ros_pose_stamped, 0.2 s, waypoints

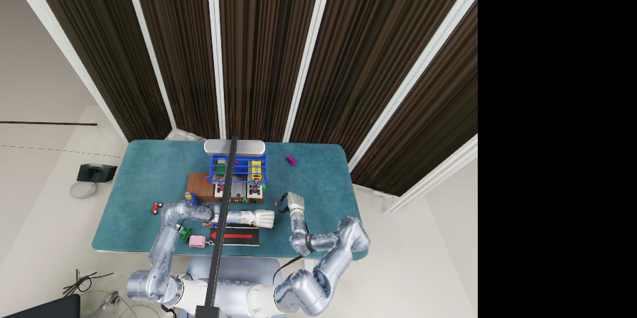R 425 -219 126, 16 73 -67, 98 -21 1, 45, tips -24 92 114, -39 129 134, -34 77 77, -48 82 64, -65 80 58. L 370 -133 53, 28 3 -96, -9 -99 -6, 67, tips -4 86 130, 11 140 149, 13 82 72, 32 78 72, 49 80 66. Camera -93 -35 1273, 56 3 -82, 5 -100 0
right_pose: {position: {x: 0.4250, y: -0.2189, z: 0.1263}, orientation: {x: -0.709, y: -0.576, z: -0.318, w: 0.255}}
right_gripper: {position: 0.0453}
right_thumb: {thumb_x: -0.0239, thumb_y: 0.0923, thumb_z: 0.1139}
right_index: {index_x: -0.0393, index_y: 0.1291, index_z: 0.1340}
right_middle: {middle_x: -0.0343, middle_y: 0.0775, middle_z: 0.0770}
right_ring: {ring_x: -0.0476, ring_y: 0.0816, ring_z: 0.0645}
right_little: {little_x: -0.0652, little_y: 0.0803, little_z: 0.0581}
left_pose: {position: {x: 0.3701, y: -0.1328, z: 0.0534}, orientation: {x: -0.989, y: 0.047, z: -0.138, w: 0.024}}
left_gripper: {position: 0.0668}
left_thumb: {thumb_x: -0.0037, thumb_y: 0.0860, thumb_z: 0.1296}
left_index: {index_x: 0.0108, index_y: 0.1405, index_z: 0.1487}
left_middle: {middle_x: 0.0131, middle_y: 0.0817, middle_z: 0.0715}
left_ring: {ring_x: 0.0324, ring_y: 0.0785, ring_z: 0.0722}
left_little: {little_x: 0.0493, little_y: 0.0801, little_z: 0.0656}

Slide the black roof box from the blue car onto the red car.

right_pose: {position: {x: 0.4250, y: -0.2186, z: 0.1264}, orientation: {x: -0.709, y: -0.576, z: -0.318, w: 0.254}}
right_gripper: {position: 0.0509}
right_thumb: {thumb_x: -0.0237, thumb_y: 0.0929, thumb_z: 0.1132}
left_pose: {position: {x: 0.3713, y: -0.1359, z: 0.0580}, orientation: {x: -0.989, y: 0.047, z: -0.140, w: 0.020}}
left_gripper: {position: 0.0548}
